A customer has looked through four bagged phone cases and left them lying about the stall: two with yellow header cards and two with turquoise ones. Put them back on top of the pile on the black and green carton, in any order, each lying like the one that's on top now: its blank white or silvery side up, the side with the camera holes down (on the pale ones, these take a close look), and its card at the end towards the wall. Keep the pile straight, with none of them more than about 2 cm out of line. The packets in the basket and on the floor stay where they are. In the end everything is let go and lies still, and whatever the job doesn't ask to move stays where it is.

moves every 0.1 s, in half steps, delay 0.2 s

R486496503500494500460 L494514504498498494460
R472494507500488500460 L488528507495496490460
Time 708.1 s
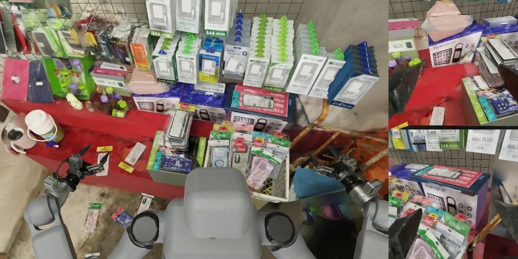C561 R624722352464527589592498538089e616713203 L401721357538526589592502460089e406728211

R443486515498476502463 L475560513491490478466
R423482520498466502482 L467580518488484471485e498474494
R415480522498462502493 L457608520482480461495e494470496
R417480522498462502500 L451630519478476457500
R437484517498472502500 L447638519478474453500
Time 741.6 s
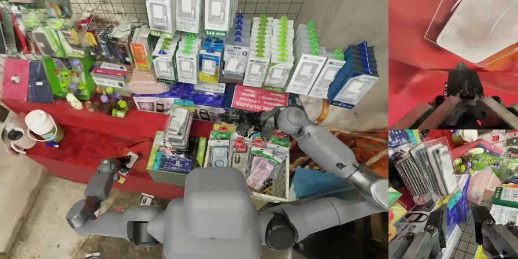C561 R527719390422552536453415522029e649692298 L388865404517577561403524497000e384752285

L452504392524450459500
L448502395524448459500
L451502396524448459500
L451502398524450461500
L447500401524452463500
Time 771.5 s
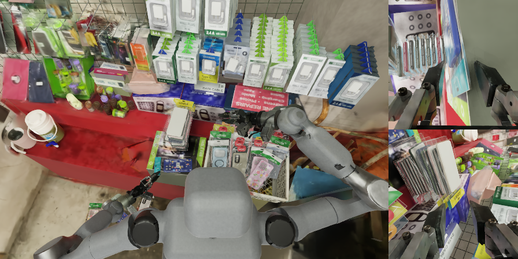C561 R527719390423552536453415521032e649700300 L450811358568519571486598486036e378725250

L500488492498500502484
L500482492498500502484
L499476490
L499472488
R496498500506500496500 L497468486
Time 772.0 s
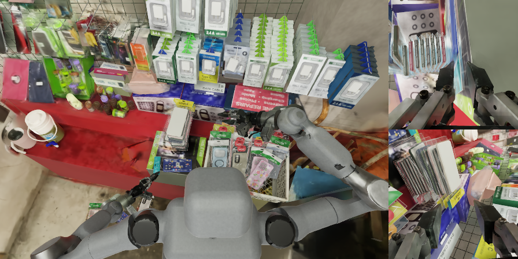C561 R527719390423552536453415521043e649700300 L450808357568519571486598486016e378722249

R492498500514498493500 L497464484502502500490
R482492499529494486500 L491448478506504498490
R476492497541490480500 L485432475510504493490
R466490494549486473500 L476406471516506491490
R462492494554484469500 L472390467520510491490
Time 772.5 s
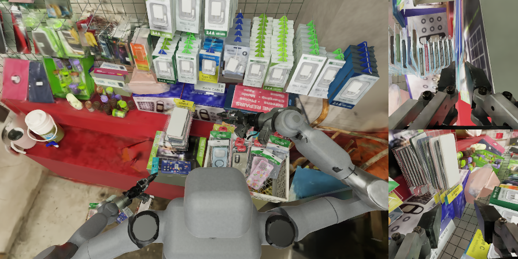C561 R526720391425552541447416512043e649700300 L449799353569519570486598487013e380716242

R458494494556482465500 L473376475522510491490
R458498494556484465500 L479368483524508491490e522460465
R456498496556484463500 L496364500522506491490e517462475
R456504494552484461500 L511368513518506493490
R456508496552484459500 L528374539514502497490
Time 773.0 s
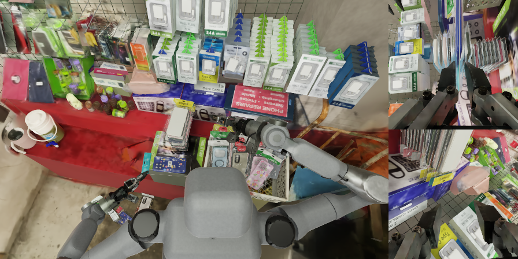C561 R518718392435548559425444464043e647697306 L443768347575499566495600506013e387709228

R456510498552484457500 L539384556510498501490
R454514496550486455500 L554394571504494506490
R452516496550486455500 L558406583499490510490
R450518497550486455500 L565418593491486514490
R452522498548488453500 L563426599487484519490
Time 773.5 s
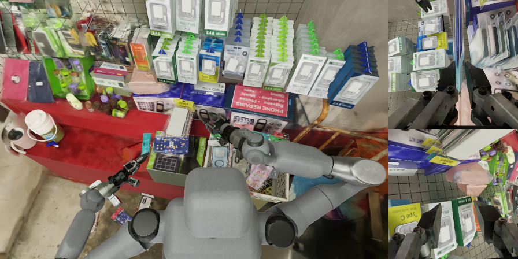C561 R509719393445538574420499440043e639692319 L449741361572496570494599512013e389706227

R450524497548490451500 L559432603481480525490
R450524497548490451500 L550436608477476527490e438532621
R448526497548492451500 L541440592479478527490e441532645
R448528499548494451500 L530442583481480525490
R446528503544494456500 L517456559487486519490
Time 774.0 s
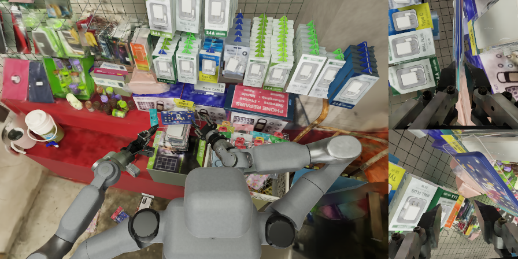C561 R498722394452524585436557448043e623685336 L459728389553524581475596488013e379708245

R448528507540496458500e378448550 L510464542495490510490
R457524516530498468500e391444532 L501482520498494504490
R461514522525498477500 L504488506
R472506534513500487500 L500494502
R476506537506500494500e460474502 L500496502
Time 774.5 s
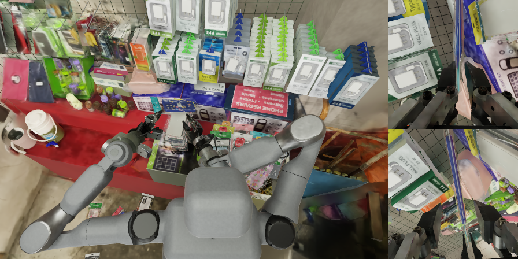C561 R486727396455509589463588472043e598675350 L462721400541538583466591476013e372710270

R480500537e468474498
R482498533
R487498525
R491498516
R494498508
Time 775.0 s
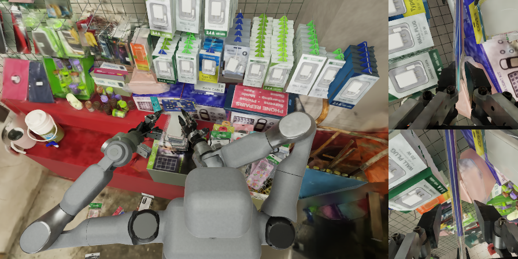C561 R481729404455508589467591476043e589672351 L462721400541537583466591476013e372710270

R496498502
hold
hold
R496498502500498500460
R492498504500496502460
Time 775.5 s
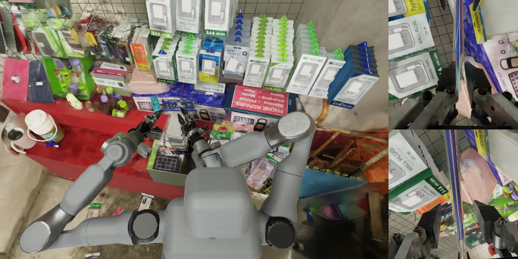C561 R481728406456507589467591476043e588672351 L462721400541537583466591476013e372710270

R496496504502498502466
R500498504502500500486
R502500502500500500489 L500502498498500500490
R502500502500500500489 L500502498498500500490
R502500502500500500489 L500500498500500500490
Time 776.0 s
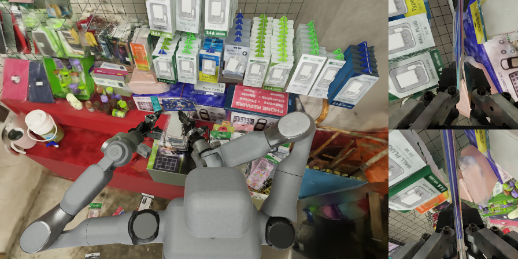C561 R480728406454507589466591476011e589671351 L462720400541537583466591476012e372710270

L500500500
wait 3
L500502500500500500536
L500502500500500500536
L500502500500500500530
R496498498 L500502500498500500513
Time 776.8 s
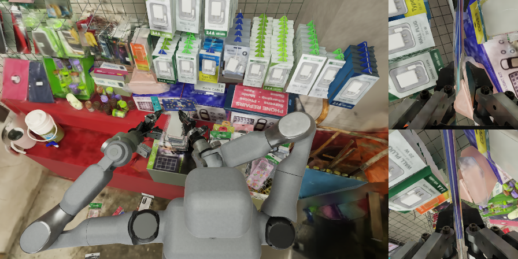C561 R480728406454507589467591476011e589671351 L462720400541537583466591476015e372710270

R496498498
R496498498
R496498498
hold
L496494492
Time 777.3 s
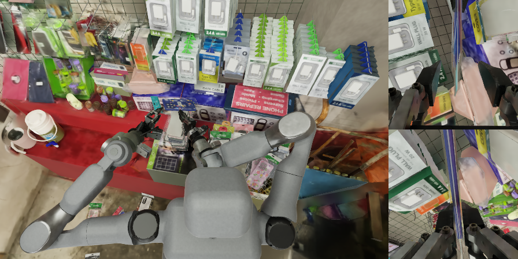C561 R480728406454507589466591476012e589671351 L462721400541538583466591475046e372710270

L493492484
L482486469
L478482457
L463480448496506500500
L457484442490512501500
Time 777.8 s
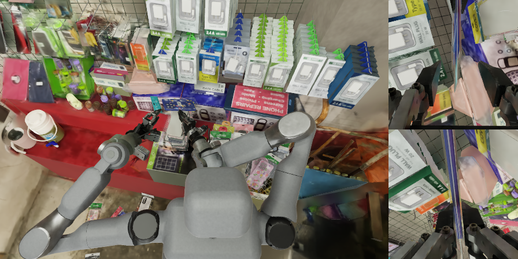C561 R480728406454507589466591476012e589671351 L460719397541538583466591475046e373711266

R502492496496500506490 L435490451484518497500
R504486494493500512490 L432498455480524495500
R509472488483498527490 L424504472480524495500
R511462481474498535490 L433508479482524495500
R517452477466498546490 L449510489486518497500
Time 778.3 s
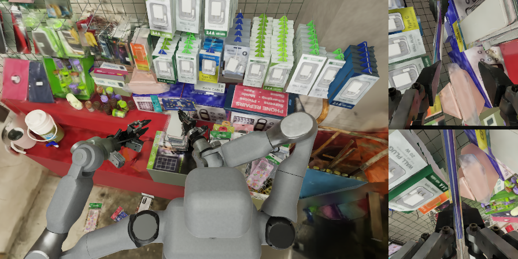C561 R480726405453507588461588472012e592672350 L449718381556548568462587470046e376713251

R515446471465496554490 L464510494490510499500
R518452469463496556490 L484506497494504498500
R516462467459496554490 L492502500
R516470467457496552490
R514472469457496552490
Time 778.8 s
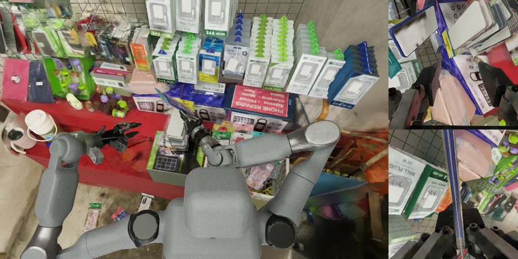C561 R483716399446513583432551448012e610678344 L440719378564552556460585466046e376712253

R513484473455496550490
R513490477455496550490
R513500483452496549490 Le498512506
R511508487450496545490 Le498514506
R510516497448498543490e537542470
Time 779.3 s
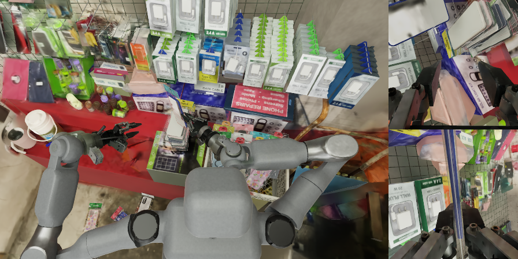C561 R486712392435519574424492435012e625689336 L440720378564552556460585466046e376712253

R510520505446500541490
R511530517446500539490
R509534528444498537490
R508546544440500533490
R509550556442502531490
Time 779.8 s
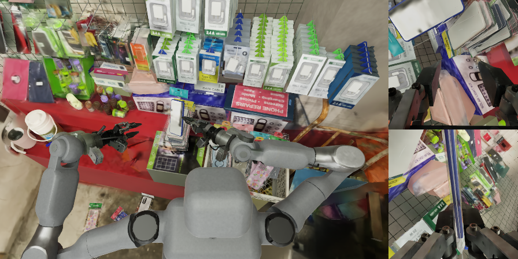C561 R486718391424526560440438450012e633700331 L440720378565552556460585466046e375714254

R507556564443502527490
R506562570443500523490
R501556566455500516490
R501552560465502512490
R496544536478502507490
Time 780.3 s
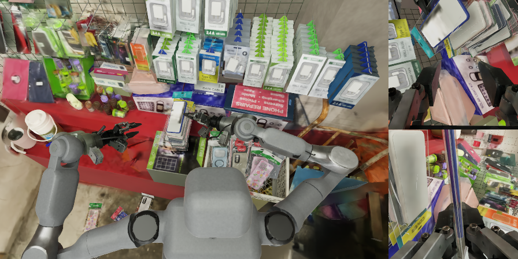C561 R487731403416533543459409490012e633709331 L440720378564552556460585466046e375714254

R495538524488502503490e487498515 Le500512506
R494532508494500500490e492490508 Le498512506
R496526504
R496518500
R496514500
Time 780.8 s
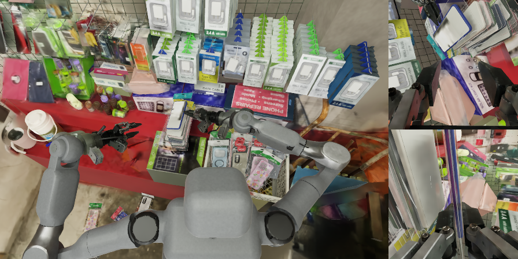C561 R486740410415535539463407503012e629711335 L440720378564552556460585466046e375715254

R498508500
R500506500
hold
hold
hold
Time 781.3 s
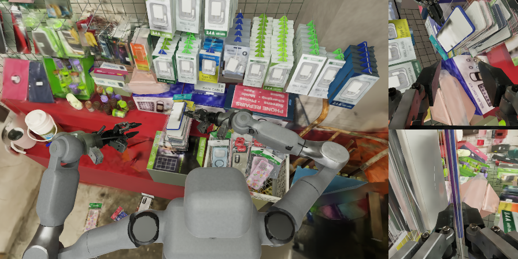C561 R485742410415535539463407503012e629711336 L440720378565552556460585466046e375715254

hold
hold
hold
hold
hold
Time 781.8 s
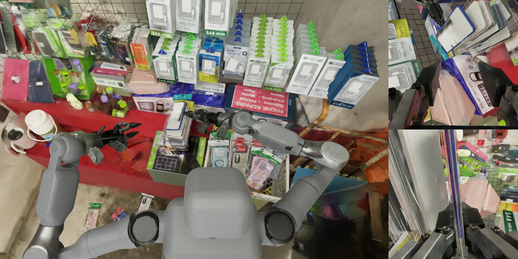C561 R485742410415535539463407503012e629711336 L440720378565552556460585466046e375716254

R500500498500498502518
R500502498500498502518
R504506500496500498516
R504508500494502496506
R506510500490500493500e496478504
R506516498486500491500e492474508
R510516499486500491500
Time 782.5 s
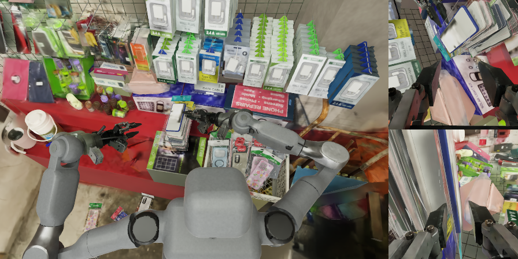C561 R486744410416538538462408507029e629711336 L440720378565552556460585466046e375716254

R512518497486500491500
R518510495490500495500
R524502491
R537492486
R545484480
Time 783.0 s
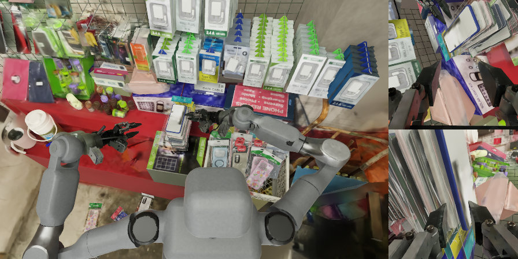C561 R489748409419548533456412518029e629707336 L440720378565552556460585466046e375716254

R564454469500500498500
R582430458500502498500
R594410453502504498500
R599408449500504496500
R596408449
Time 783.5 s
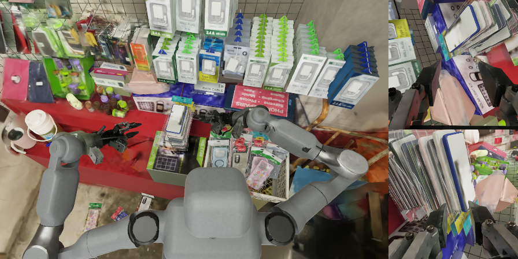C561 R505739402420550533454413520029e639704323 L440720378565552556460585466046e375716254

R592410453504504498500
R568436466
R545454478504502498500
R519480487
R506488496
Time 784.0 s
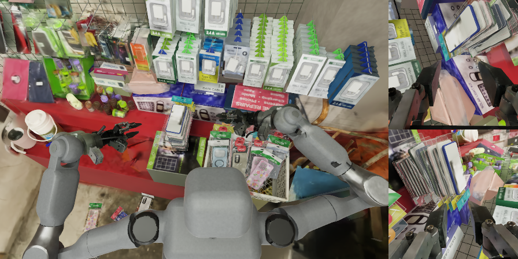C561 R526722391422552535453415523029e648701303 L440720378565552556460585466046e375716254

R498496498
hold
hold
hold
hold
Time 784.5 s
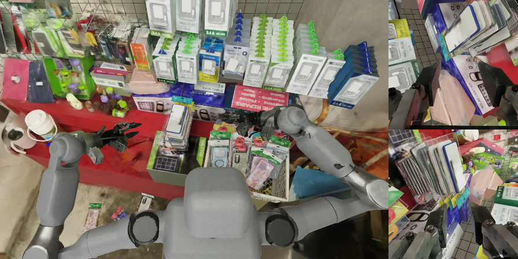C561 R527720390423553536452415522029e649701301 L440720378565552556460585466046e375716254

hold
hold
hold
hold
hold
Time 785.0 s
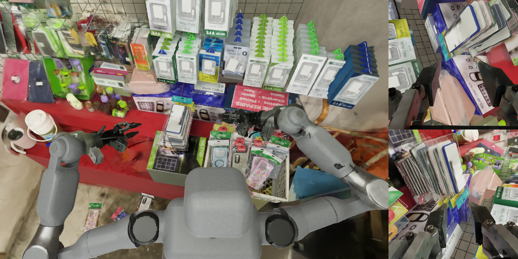C561 R527720390423553536452415522029e649701301 L440720378565552556460585466046e375716254

hold
hold
hold
hold
hold
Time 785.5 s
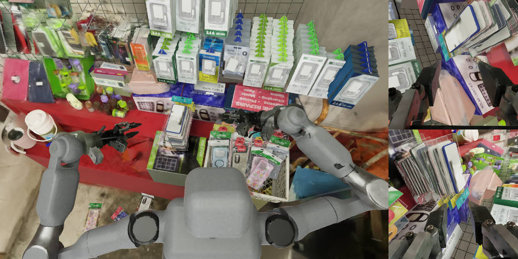C561 R527720390423553536452415522029e649701301 L440720378565552556460585466046e375716254

done
